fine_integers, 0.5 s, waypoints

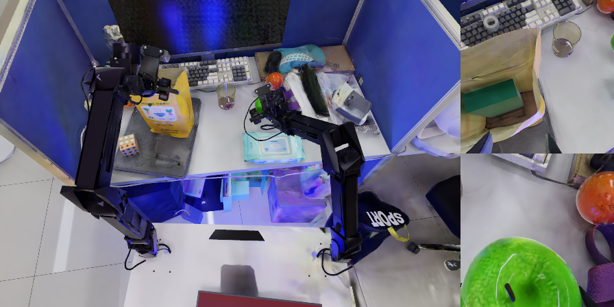R 541 -81 81, 78 19 -60, 39 -89 23, 75. L 406 251 331, 64 -22 -73, -32 -95 1, 34. Camera -167 28 949, 49 2 -87, 3 -100 -1
54142,-8127,8077,26913,7299,13889,7528,40573,25061,33074,27758,-4525,10915,3428

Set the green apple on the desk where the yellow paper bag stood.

53090,-8436,9831,26893,7171,13971,3417,38704,25331,34043,27591,-4747,10906,3564
